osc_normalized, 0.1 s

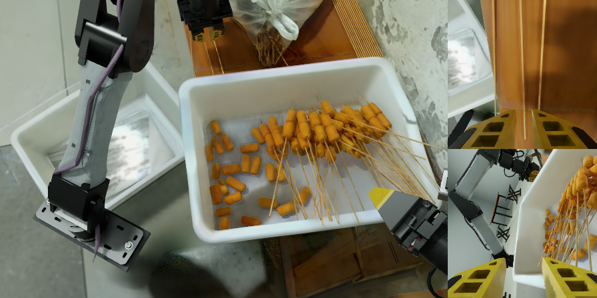R 213 -117 194, 33 93 -17, 30 -28 -91, 33. L 459 312 59, -1 -2 -100, 66 -75 1, 14. Camera -78 -16 802, 38 21 -90, 47 -88 0

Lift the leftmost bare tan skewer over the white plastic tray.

[0.000, 0.000, 0.000, 0.000, 0.000, 0.000, 0.32, 0.001, 0.001, -0.024, 0.000, 0.000, 0.000, 0.70]
